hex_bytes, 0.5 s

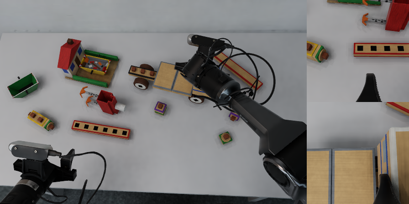R 104 702 413, 16 86 48, 95 -1 -30, 31. L -277 677 175, 12 65 75, 98 3 -18, 56. Camera 849, -5 91 41, 100 6 0

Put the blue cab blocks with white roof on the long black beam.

7D182B84C8007FD80AFFF8008008008008008006EA
